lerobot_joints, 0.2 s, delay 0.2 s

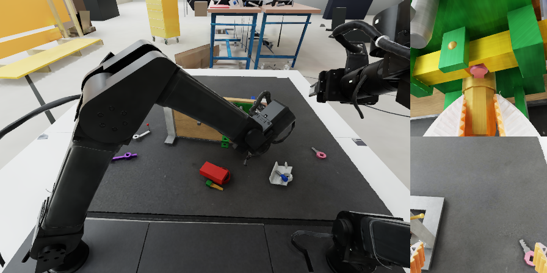R joints 0 55 53 -36 0 0, 308 -307 270, 79 -6 -61, -8 -100 0, 72. L joints -61 126 85 -11 -56 -20, 356 -104 121, 89 6 -45, -14 -91 -39, 18. Camera -123 -2 487, 76 2 -65, 2 -100 0
{"right_j1.pos": -0.2, "right_j2.pos": 55.3, "right_j3.pos": 53.0, "right_j4.pos": -36.0, "right_j5.pos": -0.3, "right_j6.pos": -0.4, "right_grip.pos": 80, "left_j1.pos": -61.4, "left_j2.pos": 125.9, "left_j3.pos": 85.3, "left_j4.pos": -10.8, "left_j5.pos": -55.5, "left_j6.pos": -19.9, "left_grip.pos": 20}

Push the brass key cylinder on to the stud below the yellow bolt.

{"right_j1.pos": -0.2, "right_j2.pos": 55.3, "right_j3.pos": 53.0, "right_j4.pos": -36.0, "right_j5.pos": -0.3, "right_j6.pos": -0.4, "right_grip.pos": 80, "left_j1.pos": -61.6, "left_j2.pos": 126.1, "left_j3.pos": 85.7, "left_j4.pos": -11.2, "left_j5.pos": -55.7, "left_j6.pos": -20.0, "left_grip.pos": 36}
